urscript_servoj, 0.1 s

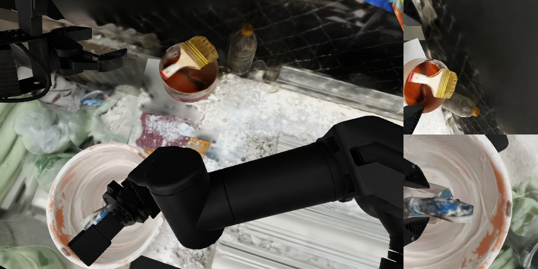R joints -99 -6 100 -124 -40 41 36, 173 211 142, -21 41 -89, 48 83 27, 45. L joints -14 75 5 -119 100 53 16, 521 311 271, 76 -33 -56, -33 -94 10, 108. Camera 208 12 766, 29 8 -95, 27 -96 0
servoj([-1.7268, -0.0996, 1.7394, -2.1629, -0.6920, 0.7185, 0.6239]) # right
rq_move(149) # right
servoj([-0.2494, 1.3168, 0.0804, -2.0786, 1.7387, 0.9265, 0.2843]) # left
rq_move(0) # left

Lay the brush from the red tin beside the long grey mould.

servoj([-1.7938, -0.1534, 1.6525, -2.2042, -0.7475, 0.7332, 0.6807]) # right
rq_move(148) # right
